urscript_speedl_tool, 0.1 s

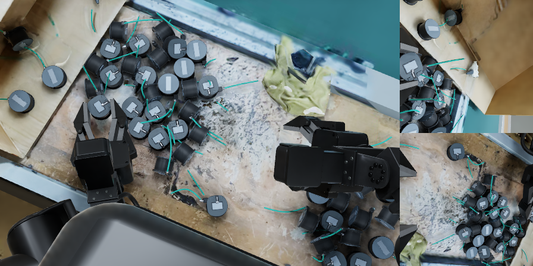R 134 766 92, -46 86 23, 9 -22 97, 61. L -158 822 162, -17 39 91, 99 6 16, 36. Camera 898, 0 99 15, 100 0 0

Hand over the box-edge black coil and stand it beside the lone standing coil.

speedl(in_tool([0.058, 0.057, 0.023, -0.17, -0.39, 0.54]), a=5) # right
rq_move(123) # right
speedl(in_tool([0.015, 0.252, -0.070, -0.32, 0.28, 0.45]), a=5) # left
rq_move(255) # left
